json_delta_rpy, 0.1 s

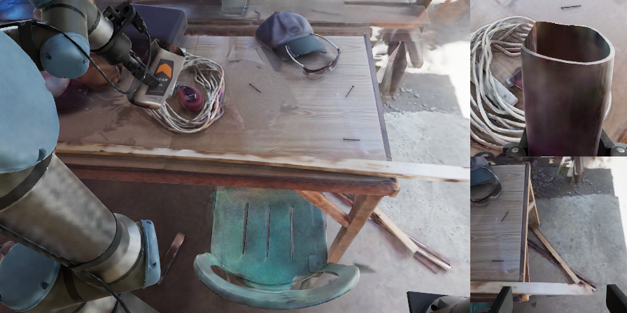R 376 -438 430, 49 1 -87, 2 -100 0, 88. L 512 320 185, 28 -32 -91, -76 -65 0, 57. Camera -111 -5 764, 56 11 -82, 11 -99 -6

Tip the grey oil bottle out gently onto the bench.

{"left": {"position": {"x": 1.6, "y": -26.2, "z": -0.3}, "rotation": {"roll": 4.5, "pitch": 3.0, "yaw": -4.1}, "grip": 0.19}}
